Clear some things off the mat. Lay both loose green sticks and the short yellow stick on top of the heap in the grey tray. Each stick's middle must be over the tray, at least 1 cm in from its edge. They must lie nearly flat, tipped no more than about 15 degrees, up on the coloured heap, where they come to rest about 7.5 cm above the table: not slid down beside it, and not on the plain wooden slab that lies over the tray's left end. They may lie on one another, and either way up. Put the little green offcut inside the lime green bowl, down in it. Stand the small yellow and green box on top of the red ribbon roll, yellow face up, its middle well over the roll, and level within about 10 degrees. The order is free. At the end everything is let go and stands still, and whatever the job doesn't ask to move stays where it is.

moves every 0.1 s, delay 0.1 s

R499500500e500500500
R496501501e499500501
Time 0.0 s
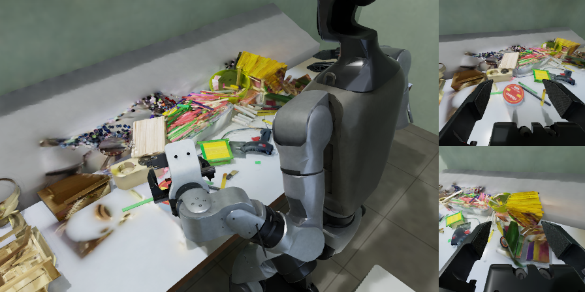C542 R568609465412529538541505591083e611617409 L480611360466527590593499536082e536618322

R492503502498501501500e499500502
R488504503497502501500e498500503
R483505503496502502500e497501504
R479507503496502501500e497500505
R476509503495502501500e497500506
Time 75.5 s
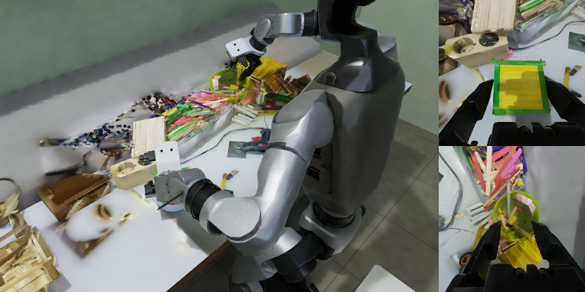C542 R513620462453586520453457577050e577577446 L475642374486571569598499522081e512594312

L499501497
hold
hold
hold
hold
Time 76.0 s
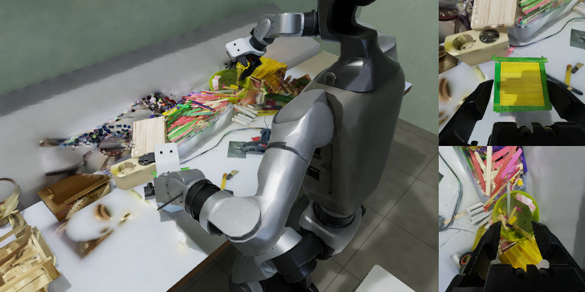C542 R513620462453586520453457577050e577577446 L475643373486572568598499522081e512594312

L500491498
L500483496
L502475493503500501500
L502470492506499501500
L501469492509499502500
L500470494511500502500
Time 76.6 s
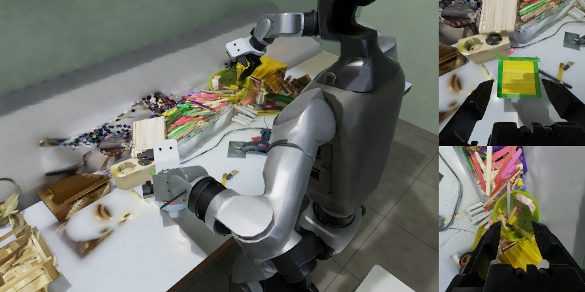C542 R513620462453586520453457577050e577577446 L475635369484570570597500522081e515590309

L500480497508500502500
L500489499505500501500
L501496501
hold
hold
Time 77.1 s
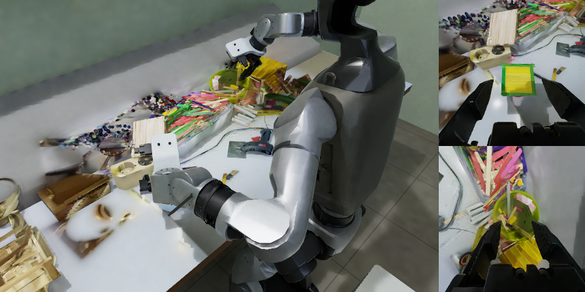C542 R513620462453586520453457577050e577577446 L475630368483565574598501522081e519590307

hold
hold
hold
hold
hold
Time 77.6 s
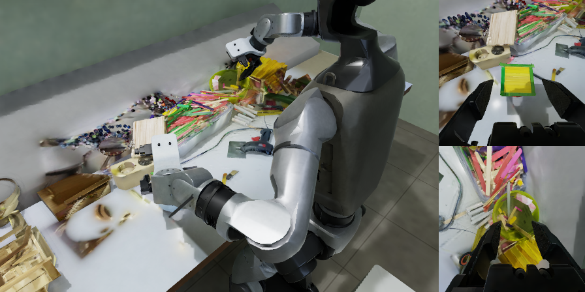C542 R513620462453586520453457577050e577577446 L475630368483564575598500522081e519590307

hold
hold
hold
hold
hold
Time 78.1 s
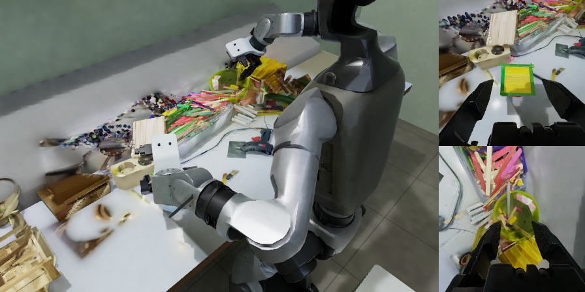C542 R513620462453586520453457577050e577577446 L475630368483564575598500522081e519590307

hold
hold
hold
hold
hold
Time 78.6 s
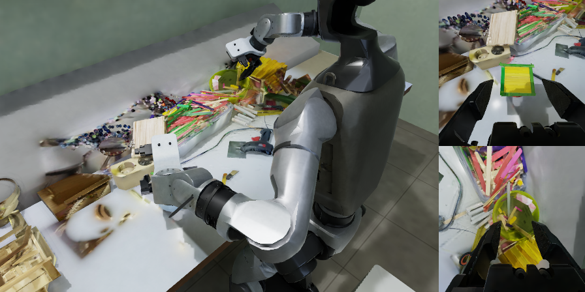C542 R513620462453586520453457577050e577577446 L475630368483564575598500522081e519590307

done
